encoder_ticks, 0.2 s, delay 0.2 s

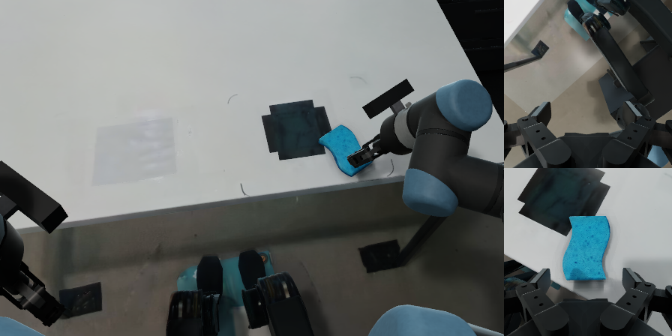R joints -206 -78 109 -136 -70 -53, 620 -306 75, 36 21 -91, 49 -87 0, 85. L joints -205 -113 100 -74 -90 17, 329 243 294, -4 3 -100, -67 -74 1, 85. Camera 136 -9 856, 51 -6 -86, -12 -99 0
-296,1166,3284,503,1255,1446,85,-285,759,3184,1209,1026,2241,85

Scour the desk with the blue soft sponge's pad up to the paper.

-287,1185,3292,473,1251,1459,85,-285,759,3184,1209,1026,2241,85
